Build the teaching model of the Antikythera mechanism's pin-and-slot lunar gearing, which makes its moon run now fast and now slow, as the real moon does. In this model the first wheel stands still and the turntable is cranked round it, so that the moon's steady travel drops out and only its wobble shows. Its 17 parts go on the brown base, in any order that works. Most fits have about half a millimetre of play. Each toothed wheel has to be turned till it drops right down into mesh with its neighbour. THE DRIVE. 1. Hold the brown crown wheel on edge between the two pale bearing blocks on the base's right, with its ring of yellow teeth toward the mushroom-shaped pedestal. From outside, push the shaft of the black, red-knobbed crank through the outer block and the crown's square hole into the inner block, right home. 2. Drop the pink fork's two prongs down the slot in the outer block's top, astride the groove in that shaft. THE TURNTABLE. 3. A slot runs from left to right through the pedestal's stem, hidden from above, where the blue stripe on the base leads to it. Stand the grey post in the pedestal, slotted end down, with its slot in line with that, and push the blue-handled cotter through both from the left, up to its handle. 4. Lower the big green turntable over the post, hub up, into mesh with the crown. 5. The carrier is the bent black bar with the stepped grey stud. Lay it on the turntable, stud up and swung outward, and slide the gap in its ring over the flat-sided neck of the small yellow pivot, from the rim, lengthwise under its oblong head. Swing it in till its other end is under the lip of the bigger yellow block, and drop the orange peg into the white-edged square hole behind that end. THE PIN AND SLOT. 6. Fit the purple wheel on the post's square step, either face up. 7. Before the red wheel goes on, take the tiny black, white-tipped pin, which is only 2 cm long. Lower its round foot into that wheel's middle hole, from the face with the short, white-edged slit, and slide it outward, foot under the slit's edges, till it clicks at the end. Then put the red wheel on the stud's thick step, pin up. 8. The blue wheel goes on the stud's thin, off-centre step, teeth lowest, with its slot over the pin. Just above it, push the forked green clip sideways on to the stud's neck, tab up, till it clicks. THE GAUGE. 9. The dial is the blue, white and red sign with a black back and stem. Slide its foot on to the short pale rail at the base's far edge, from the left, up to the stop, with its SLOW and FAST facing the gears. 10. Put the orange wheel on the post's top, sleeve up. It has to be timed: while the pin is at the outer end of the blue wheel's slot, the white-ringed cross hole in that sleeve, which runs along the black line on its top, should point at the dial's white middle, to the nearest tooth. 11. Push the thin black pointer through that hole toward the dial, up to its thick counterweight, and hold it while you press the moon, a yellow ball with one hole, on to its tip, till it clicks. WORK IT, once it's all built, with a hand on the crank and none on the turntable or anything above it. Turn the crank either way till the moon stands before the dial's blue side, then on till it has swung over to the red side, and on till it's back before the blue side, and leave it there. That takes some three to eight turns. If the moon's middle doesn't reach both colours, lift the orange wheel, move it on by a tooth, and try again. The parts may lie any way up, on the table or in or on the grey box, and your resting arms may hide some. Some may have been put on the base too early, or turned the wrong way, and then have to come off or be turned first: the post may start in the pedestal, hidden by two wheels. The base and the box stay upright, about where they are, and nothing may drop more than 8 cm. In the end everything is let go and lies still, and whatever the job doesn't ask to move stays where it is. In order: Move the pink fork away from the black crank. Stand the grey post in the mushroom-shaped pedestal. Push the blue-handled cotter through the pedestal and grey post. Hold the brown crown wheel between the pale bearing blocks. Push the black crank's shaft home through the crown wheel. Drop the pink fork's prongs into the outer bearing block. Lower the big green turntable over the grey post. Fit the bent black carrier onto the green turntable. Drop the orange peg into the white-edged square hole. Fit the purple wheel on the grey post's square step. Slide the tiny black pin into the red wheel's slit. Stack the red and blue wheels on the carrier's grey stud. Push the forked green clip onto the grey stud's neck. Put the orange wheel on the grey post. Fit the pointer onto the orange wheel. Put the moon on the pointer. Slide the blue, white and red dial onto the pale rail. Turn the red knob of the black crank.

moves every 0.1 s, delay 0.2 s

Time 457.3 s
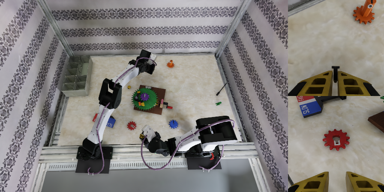C560 R494729316434547559567500574019 L509720431539573555585494448004

L455517491486490500500
L455509488487489499500
L452502486487488498500
L462494490490491498500
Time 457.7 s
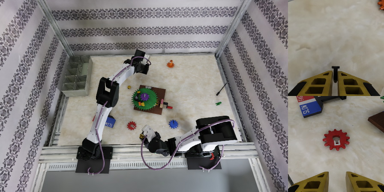C560 R494729316434547559567500574019 L497727431533579551590490459004

L461492487490490497500
L459496481488488497500
L455501475486487497500
L453501472485485496500
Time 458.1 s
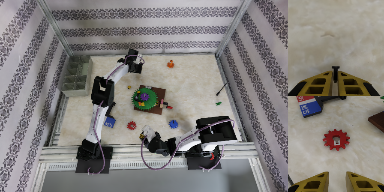C560 R494729316434547559567500574019 L485725430528581551594486470004

L453501468484484495500
L459501467485485495500
L463500462484485494500
L466501458483484494500
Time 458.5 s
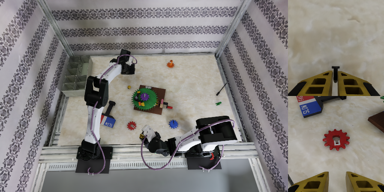C560 R494729316434547559567500574019 L471725425523585547597481487004

L471502459484486494500
L473503455483485494500
L473504451482484493500
L477505453483486494500
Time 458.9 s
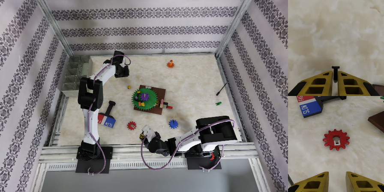C560 R494729316434547559567500574019 L462723415520589542597476506004

L478504450482485494500
L480504447482484494500
L482505448482486494500
L484505445482485493500
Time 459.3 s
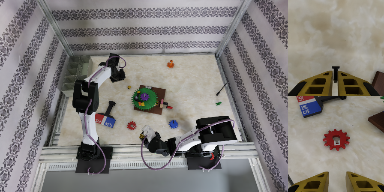C560 R494729316434547559567500574019 L457723406519591536594473520004

L485505443481484493500
L487507443481485493500
L491506441481485493500
L495506439480485493500
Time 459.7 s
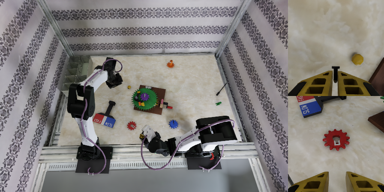C560 R494729316434547559567500574019 L454723394519594529589471536004

L497506436480486493500
L500506435480486493500
L504506433479487493500
L506506432479487493500
